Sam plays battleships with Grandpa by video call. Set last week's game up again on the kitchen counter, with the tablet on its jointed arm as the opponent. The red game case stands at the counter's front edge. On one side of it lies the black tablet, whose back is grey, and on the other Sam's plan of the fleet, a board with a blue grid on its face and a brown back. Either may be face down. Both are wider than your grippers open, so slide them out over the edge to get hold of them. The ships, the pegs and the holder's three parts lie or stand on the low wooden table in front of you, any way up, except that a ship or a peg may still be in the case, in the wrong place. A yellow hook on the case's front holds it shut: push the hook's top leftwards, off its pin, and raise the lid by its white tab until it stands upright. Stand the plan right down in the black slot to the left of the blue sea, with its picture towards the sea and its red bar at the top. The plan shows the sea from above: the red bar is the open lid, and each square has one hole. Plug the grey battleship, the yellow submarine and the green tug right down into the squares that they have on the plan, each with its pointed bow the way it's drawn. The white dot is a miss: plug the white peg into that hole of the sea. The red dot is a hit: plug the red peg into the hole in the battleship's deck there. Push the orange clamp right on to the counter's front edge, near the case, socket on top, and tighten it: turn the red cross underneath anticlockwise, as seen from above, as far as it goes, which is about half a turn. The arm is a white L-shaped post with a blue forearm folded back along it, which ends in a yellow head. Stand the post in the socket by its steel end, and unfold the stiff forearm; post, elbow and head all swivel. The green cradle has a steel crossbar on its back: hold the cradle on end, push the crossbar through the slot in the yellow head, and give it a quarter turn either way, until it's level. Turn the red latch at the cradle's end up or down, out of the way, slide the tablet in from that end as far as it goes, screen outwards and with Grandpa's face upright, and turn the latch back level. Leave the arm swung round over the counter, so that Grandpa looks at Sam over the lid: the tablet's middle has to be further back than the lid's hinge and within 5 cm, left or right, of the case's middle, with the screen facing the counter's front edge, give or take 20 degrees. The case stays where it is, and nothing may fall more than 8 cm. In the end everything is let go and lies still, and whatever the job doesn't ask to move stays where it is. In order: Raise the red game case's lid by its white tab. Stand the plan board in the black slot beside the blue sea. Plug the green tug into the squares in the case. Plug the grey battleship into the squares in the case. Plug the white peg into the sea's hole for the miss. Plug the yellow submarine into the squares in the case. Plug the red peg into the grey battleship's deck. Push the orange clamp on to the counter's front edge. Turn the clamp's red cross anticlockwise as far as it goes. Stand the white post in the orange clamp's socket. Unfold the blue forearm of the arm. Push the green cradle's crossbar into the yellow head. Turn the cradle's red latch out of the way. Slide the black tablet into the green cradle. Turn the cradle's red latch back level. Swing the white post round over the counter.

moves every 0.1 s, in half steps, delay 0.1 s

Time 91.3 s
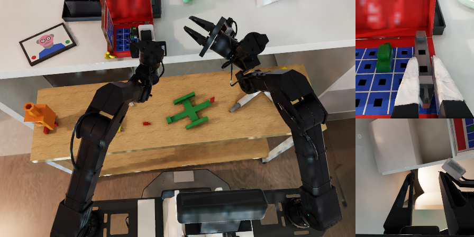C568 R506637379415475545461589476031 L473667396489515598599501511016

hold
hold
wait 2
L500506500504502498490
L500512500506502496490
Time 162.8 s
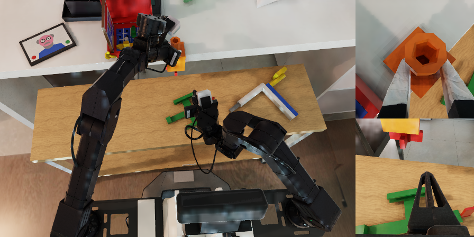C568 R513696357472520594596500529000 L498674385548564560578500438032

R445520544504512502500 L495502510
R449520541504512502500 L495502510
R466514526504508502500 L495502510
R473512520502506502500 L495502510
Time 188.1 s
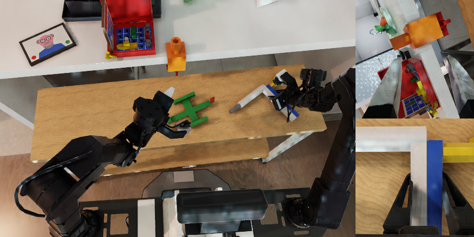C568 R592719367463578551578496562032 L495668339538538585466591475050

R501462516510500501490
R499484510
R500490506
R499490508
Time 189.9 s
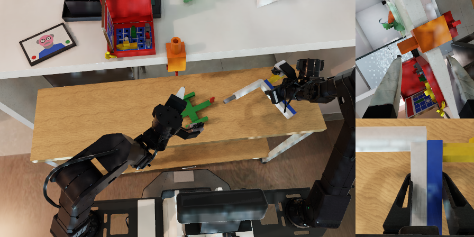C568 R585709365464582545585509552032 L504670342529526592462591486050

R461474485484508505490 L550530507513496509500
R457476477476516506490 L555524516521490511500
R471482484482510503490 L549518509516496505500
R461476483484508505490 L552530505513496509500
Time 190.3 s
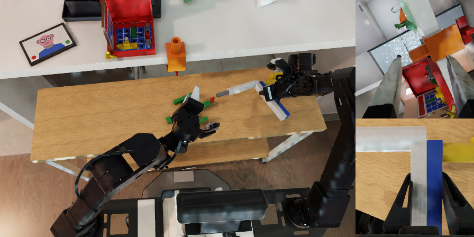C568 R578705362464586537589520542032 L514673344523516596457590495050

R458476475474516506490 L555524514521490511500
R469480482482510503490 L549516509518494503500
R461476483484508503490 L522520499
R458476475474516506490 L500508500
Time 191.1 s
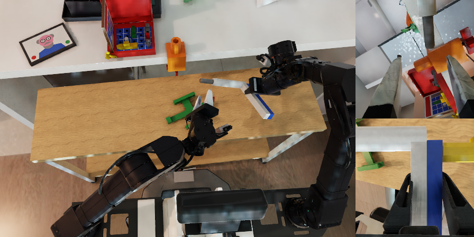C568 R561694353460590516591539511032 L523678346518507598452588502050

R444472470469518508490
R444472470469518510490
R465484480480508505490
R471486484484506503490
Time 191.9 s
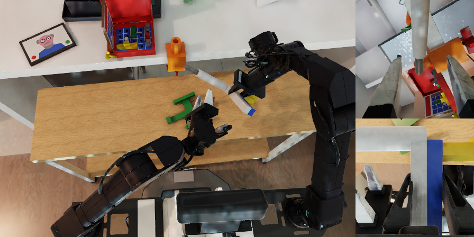C568 R545684346451587498586547481032 L522678346518507598452588502050

R485496487488506501490
R483496487488504501490
R485496487490504501490
R487496489490504501490
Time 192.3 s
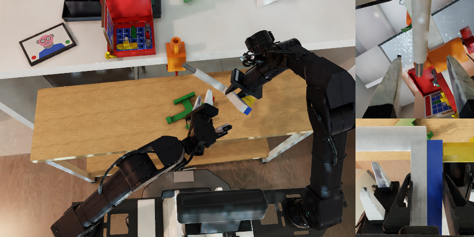C568 R542683345450586494584547474032 L522678346518507598452588502050

R487496487490504501490
R487496487490502501490
R489498489492502501490
R494500494
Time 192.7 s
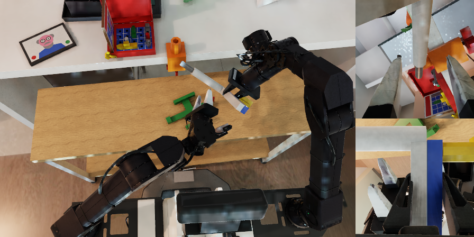C568 R540681343448585492583547469032 L522678346518507598452588502050

R498502494
R500502494
R500504494
R500504494
R500504494
R500504494
R500502496
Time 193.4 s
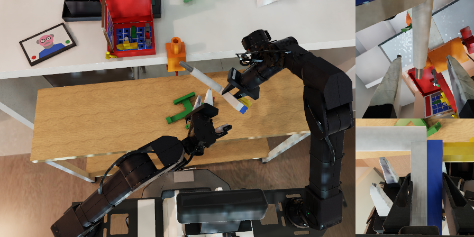C568 R539681343448585491582547468032 L522678346518507598452588502050

hold
hold
hold
hold
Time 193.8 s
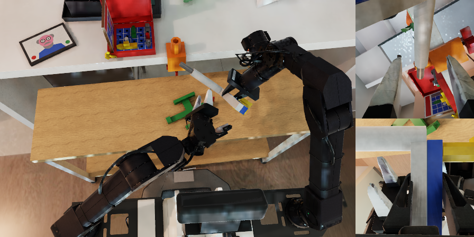C568 R539682342448585490583546468032 L522678346518507598452588502050

L507504518
L510508535498502500500
L510508535
L504512530
L508508527
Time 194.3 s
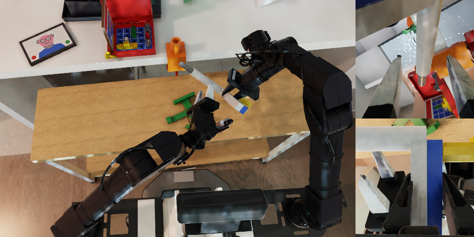C568 R539681343448585490582546468032 L524678351518507598453588502050

L509508523
L503508518
L503508514
L503506514
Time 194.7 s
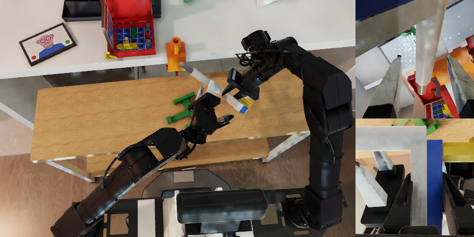C568 R539681343448585490582546468032 L525678355519507598453588502050

L505504516
L503504516
L503504514
L502504506498500502460
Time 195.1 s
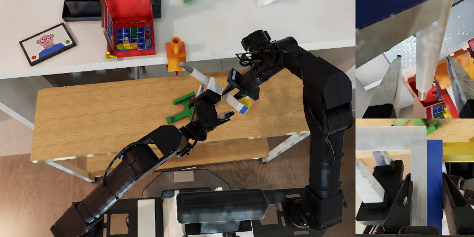C568 R539681343448585490582546468032 L525679358518507598453588502050

L502504502498502502460
L502504500500502500463
L504500500500502500477
L504498498500502500477
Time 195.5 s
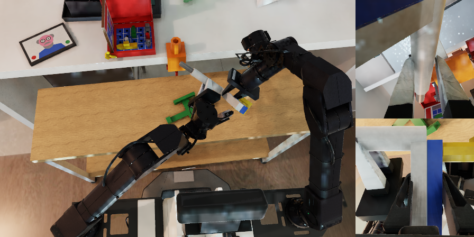C568 R539681343448585490582546468032 L525680358518508598452588501024

L504500498500502500477
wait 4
R500500500500500500517
R500500500500500500517
R500500500500500500515
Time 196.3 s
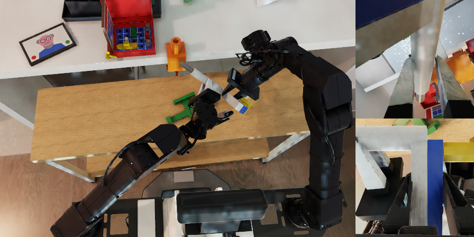C568 R539681343448585490582547468039 L525681358519509598451587501024

R502506500 L498490502
R502506500 L500486502
R502504500 L500486500
R502504500 L502486500
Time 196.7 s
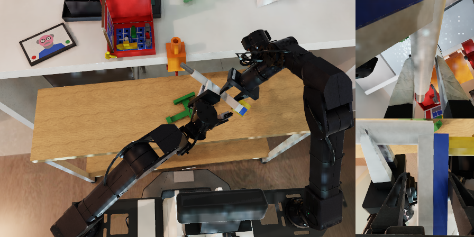C568 R539681343447585490582547468047 L525682358519510598450587501024

R512486503 L502488500
R522468503 L500492502
R530454506
R533452510
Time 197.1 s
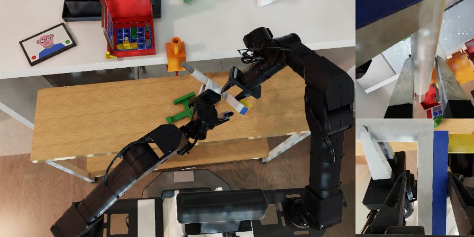C568 R540677342448585490583547469047 L525680358519509598451587502024

R524470508
R510490505
R504502500
R504504500
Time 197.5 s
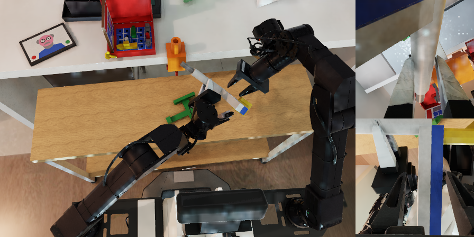C568 R543672344448585491582548469047 L525680358519509598451587502024

R504502500
R504502500
hold
hold
hold
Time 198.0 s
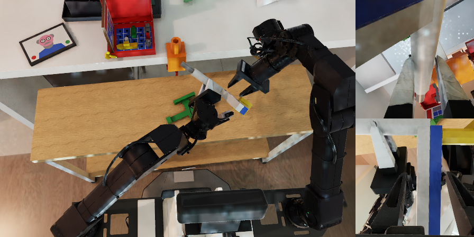C568 R544672344448585491582547468047 L525680358519509598451587502024

hold
hold
R502506498504490500490 L473490508501498488490
R504510498506480498490 L447478517499496478490
R506512498506476498494 L424470525502492474490
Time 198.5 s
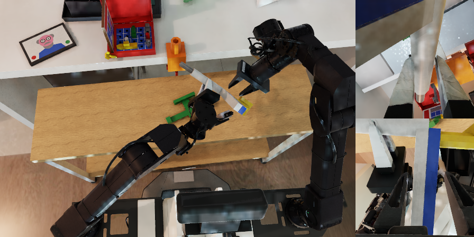C568 R544672343448585490584548474041 L523680359520508598456590501024

R508516501506476498500 L424464531502492474490
R508516501506476496500 L430466529500494474490
R508514501506478496500 L436468528498496476490
R506514502506476498500 L438464532498496474490
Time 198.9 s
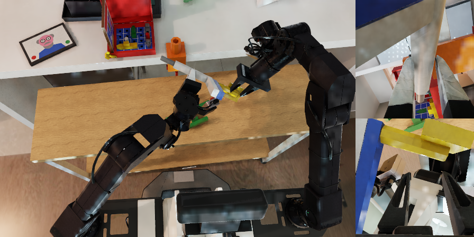C568 R545675343451586485587548492039 L510673364517505598474596500024

R506514500508476499500 L439464538498496472490
R506516500506478496500 L445466538498494476490
R506514500506478496500 L449466543496496476490
R506516500508474499500 L457462547496498474490
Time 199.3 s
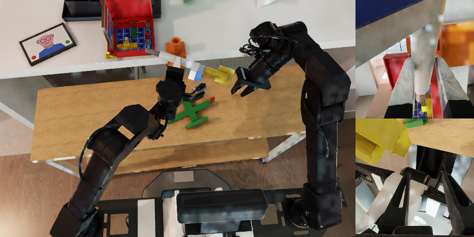C568 R547677343455588482588547509039 L499667371516504599492600497024

R504514500506476498500 L459460545498496476490
R504514498506476496500 L461458549496498476490
R506516498508474497500 L466458552492500471490
R504514498506478498500 L469460546494498476490
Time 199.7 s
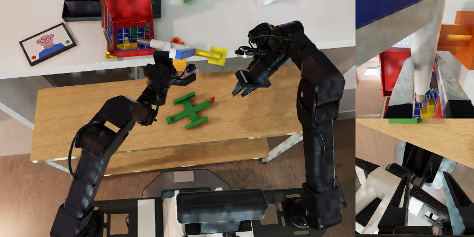C568 R548680344459589480585545527039 L493660380516506598511599492024

R504514498506476498500 L471452544494498476490
R506516498508470497500 L475450546490500471490
R504512498506478496500 L482460535493500480490
R502514498506476498500 L480452533494500476490
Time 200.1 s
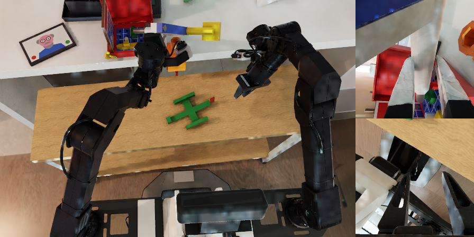C568 R550682344464591478579542544039 L488653389517510598530594486024

R504516498510468499500 L484452533488502469490
R506520498510464497500 L486444531486502465490
R506520496510464497500 L484438525488500463490
R504522496510464497500 L491446515488500465490
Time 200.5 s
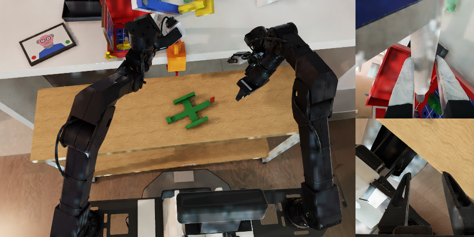C568 R552685343470593477567537564039 L485644394521514597550583477024

R504520498512464497500 L499450508488502465490
R504518498512464497500 L506456500488502465490
R504518498512464497500 L506460496488500465490
R506516498512464497500 L513466491488502465490
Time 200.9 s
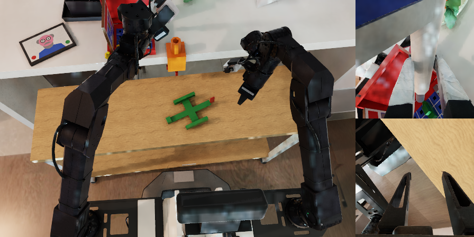C568 R554689343478595478549531581039 L485636396525518595570564470024

R504516498512462497500 L517470489490502465490
R504518498512464497500 L521476485490502465490
R504518498512464499500 L527480484490502463490
R506516496512464499500 L534486478490502463490
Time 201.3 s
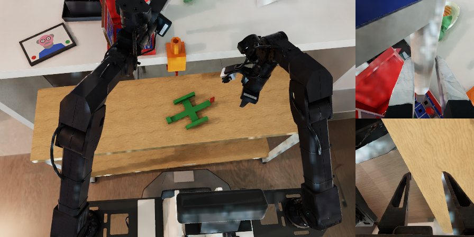C568 R555693343485597481527523594039 L487631394530518594585540465024

R506516498512464497500 L536488476490502465490
R504516498512464497500 L536494474490504465490
R504516498512464497500 L538498474492504463490
R502510496508478499500 L523502484495502480490
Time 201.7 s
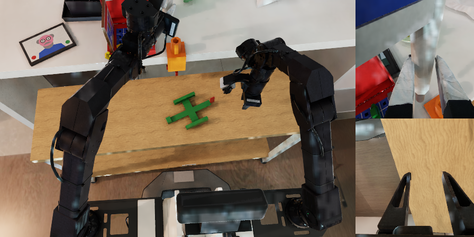C568 R557697344491599485502515599039 L494630389535516592592513463024

R500508498506482498500 L517514487497502490490
R502508500508478499500 L513520489499502492490
R502510498508478499500 L513524491499502492490
R500506498506486498500 L511520493498500494490
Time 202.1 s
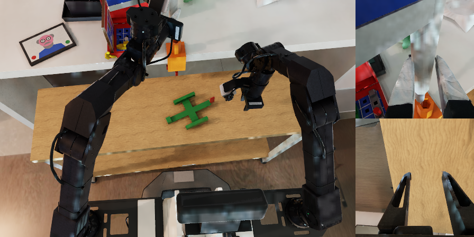C568 R558699343494599489487510599039 L497632387538514591592502462024

R500506500506482498500 L506508496
R502510500508474499500
R502510498508476499500
R502510496508476499500
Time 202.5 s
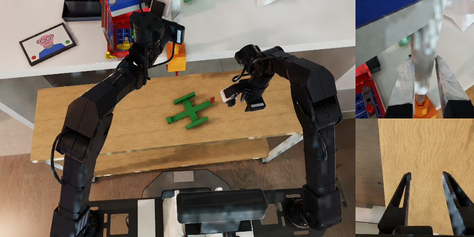C568 R559701344496600492473506596039 L498634386538515591592499462024

R502510498510474499500
R502510498508478499500
R500504498506488498500
hold
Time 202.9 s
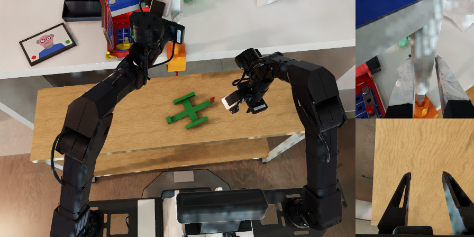C568 R560703343497600497459502591039 L498634386538514591592500462024

R496498500
R496500500
R496500500
hold
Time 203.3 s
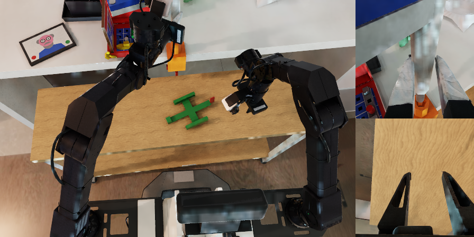C568 R560703343498600498458501591039 L498634386538514591592500462024

hold
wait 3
L502508498
L504516498
L504522498
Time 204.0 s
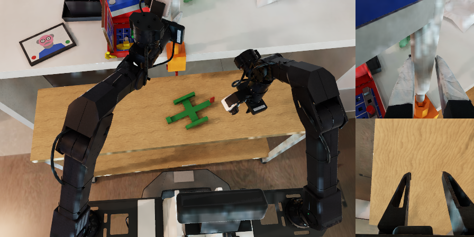C568 R560703343498600498458501591038 L498634386538513592592500462024

L504524498
L502524500
L502524500
L502518500
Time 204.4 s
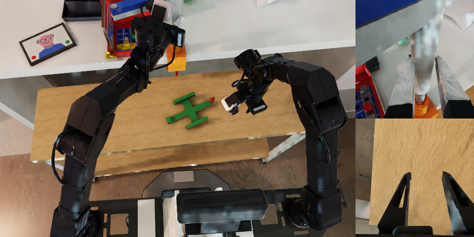C568 R560703343498600498458501591038 L498636386538513592592500462024

L502520500
L502526502
L502526502
L502526502494502504490
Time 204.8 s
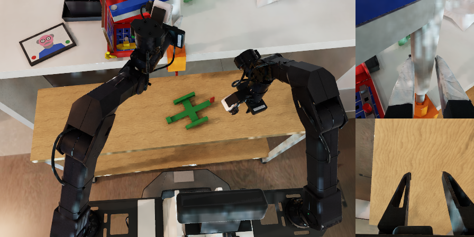C568 R560703343498600498458501591038 L498637386538512592592500462024

L502526502494502504490
L502522502
L502512500
L502506500
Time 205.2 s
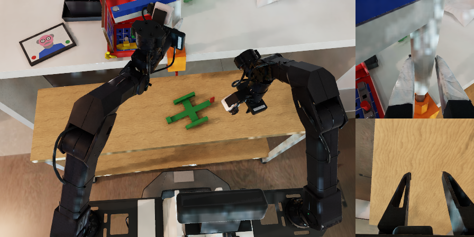C568 R560703343498600498458501591038 L498639386538514591592500461024

L500504500
L500504500
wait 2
L500514500
L500526500500498498490
L500534500
L500532500
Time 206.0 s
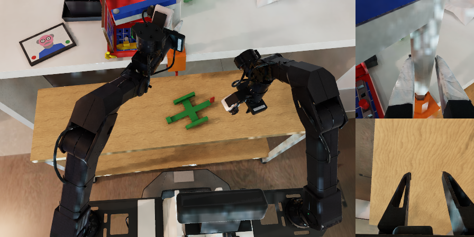C568 R560703343498600498458501591038 L498642386538514591592500461024

L500522502
L500514500
L500512500
L500510500
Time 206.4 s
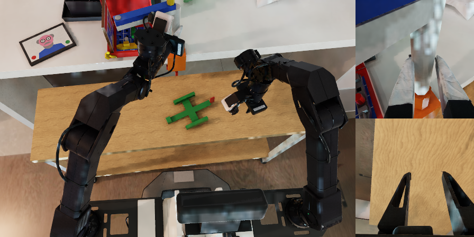C568 R560703343498600498458501591038 L498647386538514591592500461024

L500512500
L500514500
L500512500
L500512500
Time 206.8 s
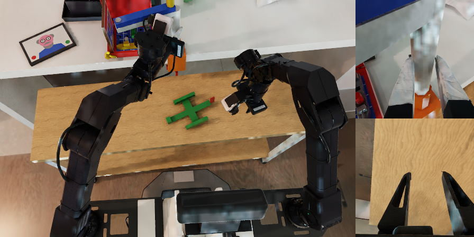C568 R560703343498600498458501591038 L498648386538513591592500461024

L502512502
L502510502
L502510502
L500512502
L500510500
